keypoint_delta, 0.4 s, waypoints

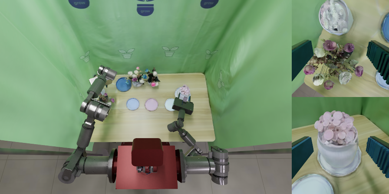R 317 1115 447, 29 47 83, 94 1 -33, 74. L -324 1039 484, -26 96 7, 87 20 45, 74. Camera 1246, 1 93 37, 100 -1 0

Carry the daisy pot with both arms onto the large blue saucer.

R500500500504501498496500501 L489532513461489541507501470
